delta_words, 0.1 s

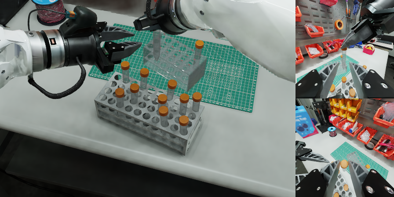R 19 497 566, -32 69 65, 90 0 44, 20. L -33 530 540, 85 30 43, 46 -3 -89, 26. Camera 765, 0 80 60, 100 0 0

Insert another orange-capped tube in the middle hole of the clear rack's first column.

R right 26 away 16 cw 9 close 6 L left 28 down 18 near 1 cw 1 tipleft 1 open 1
